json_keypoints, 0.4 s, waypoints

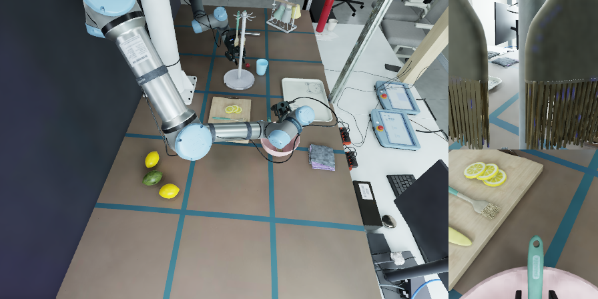R 601 -350 86, -24 46 -86, 89 46 0, 31. L 407 142 132, 46 -81 -36, -87 -49 0, 48. Camera 405 -1138 1005, -4 57 -82, 100 8 1
{"right": {"points": [629.4, -405.7, 188.9, 578.3, -362.1, 86.2, 623.6, -338.7, 86.3]}, "left": {"points": [351.5, 239.3, 175.1, 377.0, 125.0, 132.1, 436.3, 158.6, 131.8]}}

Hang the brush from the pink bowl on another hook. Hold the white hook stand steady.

{"right": {"points": [629.3, -405.6, 188.8, 591.9, -354.9, 86.2, 609.9, -345.6, 86.2]}, "left": {"points": [353.3, 238.1, 174.9, 397.2, 134.2, 131.8, 420.9, 147.9, 131.7]}}
